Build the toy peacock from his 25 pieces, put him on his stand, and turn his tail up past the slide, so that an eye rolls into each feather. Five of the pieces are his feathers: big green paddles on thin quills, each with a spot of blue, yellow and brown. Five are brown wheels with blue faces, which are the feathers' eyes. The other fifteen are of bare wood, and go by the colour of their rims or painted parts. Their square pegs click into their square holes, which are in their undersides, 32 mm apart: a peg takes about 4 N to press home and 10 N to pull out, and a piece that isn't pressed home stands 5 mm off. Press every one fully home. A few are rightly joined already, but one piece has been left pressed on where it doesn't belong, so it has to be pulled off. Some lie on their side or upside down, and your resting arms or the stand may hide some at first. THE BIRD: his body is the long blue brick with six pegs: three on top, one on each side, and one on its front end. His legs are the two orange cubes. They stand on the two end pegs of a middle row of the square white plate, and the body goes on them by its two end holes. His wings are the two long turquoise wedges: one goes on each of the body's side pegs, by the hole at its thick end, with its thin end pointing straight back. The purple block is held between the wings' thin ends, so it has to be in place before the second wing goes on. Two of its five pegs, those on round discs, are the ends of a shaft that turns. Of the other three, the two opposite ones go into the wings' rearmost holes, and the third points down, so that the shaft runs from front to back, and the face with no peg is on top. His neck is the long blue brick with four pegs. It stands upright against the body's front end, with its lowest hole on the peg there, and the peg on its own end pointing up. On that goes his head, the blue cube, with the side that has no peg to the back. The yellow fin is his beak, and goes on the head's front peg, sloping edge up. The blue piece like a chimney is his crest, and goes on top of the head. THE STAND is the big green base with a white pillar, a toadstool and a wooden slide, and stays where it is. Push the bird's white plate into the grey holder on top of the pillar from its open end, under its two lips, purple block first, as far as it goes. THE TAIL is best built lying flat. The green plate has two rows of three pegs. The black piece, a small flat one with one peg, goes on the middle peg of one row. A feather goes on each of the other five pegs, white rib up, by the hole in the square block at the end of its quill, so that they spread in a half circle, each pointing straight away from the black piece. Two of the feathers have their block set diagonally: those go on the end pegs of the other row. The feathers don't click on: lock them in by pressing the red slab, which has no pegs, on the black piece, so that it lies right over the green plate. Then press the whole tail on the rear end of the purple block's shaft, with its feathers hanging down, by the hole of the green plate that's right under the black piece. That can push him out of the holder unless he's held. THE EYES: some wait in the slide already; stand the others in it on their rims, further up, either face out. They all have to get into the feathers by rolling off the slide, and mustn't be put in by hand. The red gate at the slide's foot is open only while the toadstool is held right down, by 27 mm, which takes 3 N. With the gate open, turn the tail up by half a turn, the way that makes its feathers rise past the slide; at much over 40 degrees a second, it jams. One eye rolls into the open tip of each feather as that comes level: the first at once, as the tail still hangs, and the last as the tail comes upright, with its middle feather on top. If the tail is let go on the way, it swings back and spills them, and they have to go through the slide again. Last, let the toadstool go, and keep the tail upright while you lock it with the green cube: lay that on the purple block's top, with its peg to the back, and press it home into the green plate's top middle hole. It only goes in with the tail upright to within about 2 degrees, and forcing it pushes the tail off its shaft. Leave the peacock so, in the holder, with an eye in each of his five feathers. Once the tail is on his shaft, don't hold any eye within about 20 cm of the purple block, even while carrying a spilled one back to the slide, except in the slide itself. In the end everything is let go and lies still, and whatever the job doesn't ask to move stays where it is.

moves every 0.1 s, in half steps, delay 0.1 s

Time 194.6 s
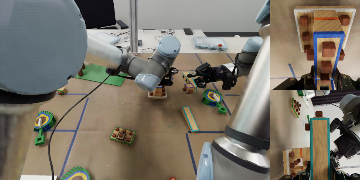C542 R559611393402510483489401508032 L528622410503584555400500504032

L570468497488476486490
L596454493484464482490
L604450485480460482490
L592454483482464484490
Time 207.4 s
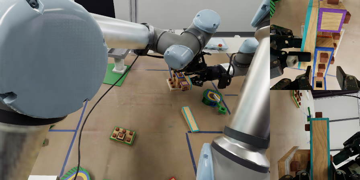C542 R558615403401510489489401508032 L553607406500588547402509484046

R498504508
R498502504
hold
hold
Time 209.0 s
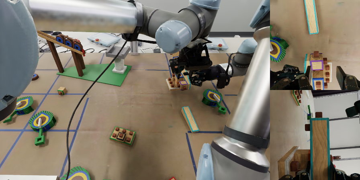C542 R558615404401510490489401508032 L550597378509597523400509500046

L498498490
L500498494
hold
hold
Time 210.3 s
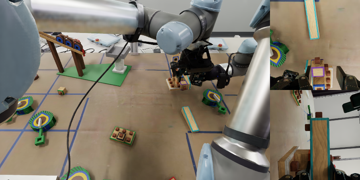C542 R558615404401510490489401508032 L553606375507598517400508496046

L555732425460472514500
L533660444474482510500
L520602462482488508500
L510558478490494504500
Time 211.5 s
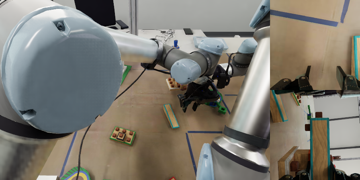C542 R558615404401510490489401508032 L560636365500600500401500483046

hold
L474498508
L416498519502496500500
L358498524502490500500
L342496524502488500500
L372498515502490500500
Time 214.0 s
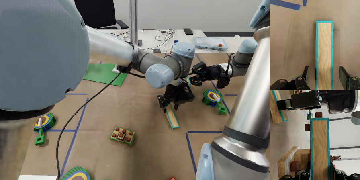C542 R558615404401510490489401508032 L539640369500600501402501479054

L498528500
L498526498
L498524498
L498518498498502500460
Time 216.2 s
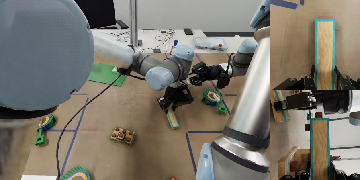C542 R558615404401510490489401508032 L539641369499600501402500480032

L500474500
L500482500
L500488500
L502490502
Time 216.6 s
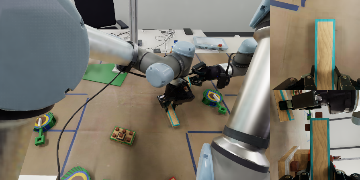C542 R558615404401510490489401508032 L539639369499600501402500480032

L502492502
L502494502
L502496500
hold
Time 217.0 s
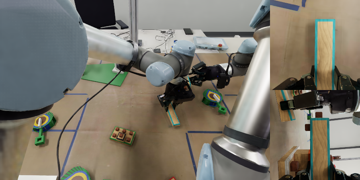C542 R558615404401510490489401508032 L539638369500600501402500480032

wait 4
R500498500500498502490
R498494500500496508490
R498484500500492514490
R494474500500486524490
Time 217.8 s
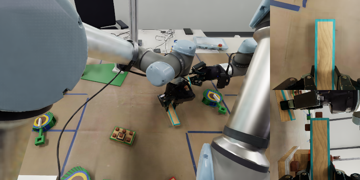C542 R558615404401508489491401508032 L539638369500600501402500479032

R494460502500484532490
R494446506500482540490
R496436510501482546490
R498428516501484548490
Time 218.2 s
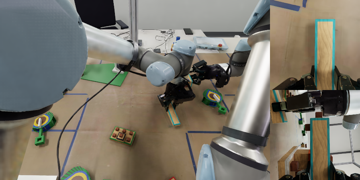C542 R557610404402495482504400508032 L539637369500600501402500479032

R500424522501488550490
R502426526501492546490
R504434526500496540490
R504450522498498532490
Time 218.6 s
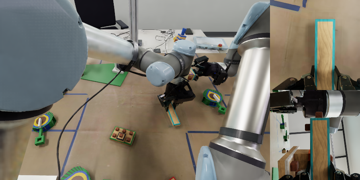C542 R558600407406474477525404508032 L539638369500600501402500479032

R502468514498498520490
R500482508500500512490
R500490504500500506490
R498496502
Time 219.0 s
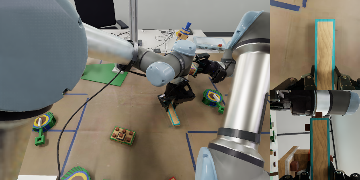C542 R558597408408468477531405508032 L539638369500600501402500480032

hold
hold
hold
hold
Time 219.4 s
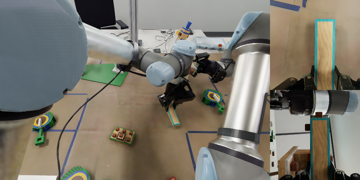C542 R558597408408467477532406508032 L539638369500600501402500479032

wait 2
L500498504500498496490
L502494510500496488490
L508484522502494476490
L512468534504490462490
L517450546505488448490
L515430556507486436490
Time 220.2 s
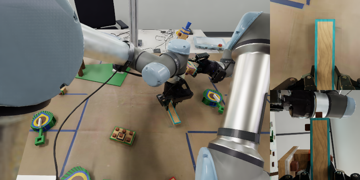C542 R558597408408467477532406508032 L540636371510599501403510476032

L511408562511488426490
L505386562515490420490
L495368558521492416490
L485354550525496418490
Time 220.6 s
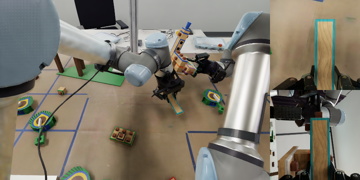C542 R558597408408467477532406508032 L541626379540591507413540472032

L474346538527498422490
L466348524529502428490
L462360510527504438490
L464380500525504450490
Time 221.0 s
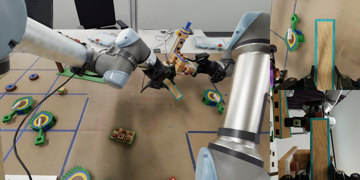C542 R558597408408467477532406508032 L538609383567573516431569478032

L470408496520504464490
L480438496514504476490
L488462496508502486490
L494478498504502494490
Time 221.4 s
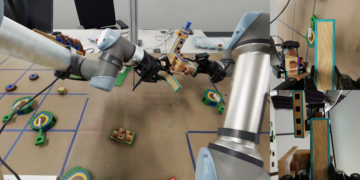C542 R558597408408467477532406508032 L535598383577560520442580484032

L496488498
L498492500
L498494500
L500496500
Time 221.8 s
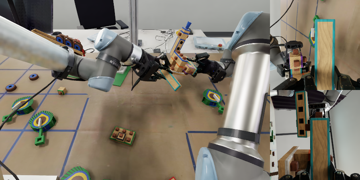C542 R558597408408467477532406508032 L535597383578560520442580485032

hold
hold
L514488532502500488490
L539466600504502464490
L552454657507506442490
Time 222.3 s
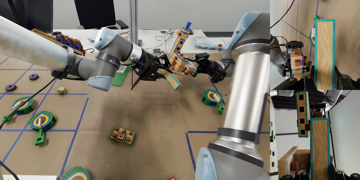C542 R558597408408467477532406508032 L536596385579558520444582486032

L546458665507508438490
L531470630505508450490
L515486582504506468490
L506496544502504482490
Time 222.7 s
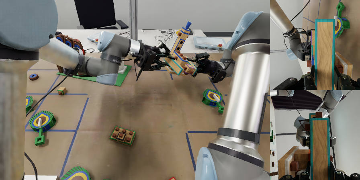C542 R558597408408467477532406508032 L541591403591537519465593489032

L502502522502502492490
L502504510
L500504504
L500504502
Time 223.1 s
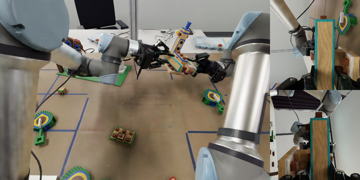C542 R558597408408467477532406508032 L541590406592533519468594490032

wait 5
L504502500
L508502500
L510502500500498500490
L512504500
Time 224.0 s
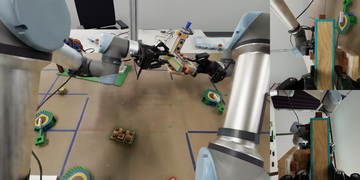C542 R558597408408467477532406508032 L542591406592534519468594490032

L510504500
L510504502
L510502502
L510502502
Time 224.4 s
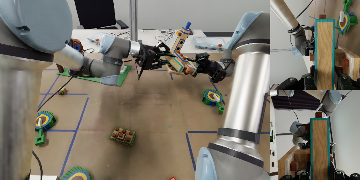C542 R558597408408467477532406508032 L543592406592534520468594490032

L510502502
L510502502
L510502502
L508502502500500502490
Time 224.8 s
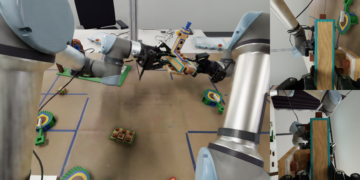C542 R558597408408467477532406508032 L544592406592534520468594490032

L506502502
L504502500
hold
hold
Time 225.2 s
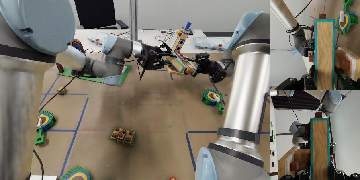C542 R558597408408467477532406508032 L545592406592534520467594490032

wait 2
L502498500
L504498502
L506500502
L506500502
L506504502
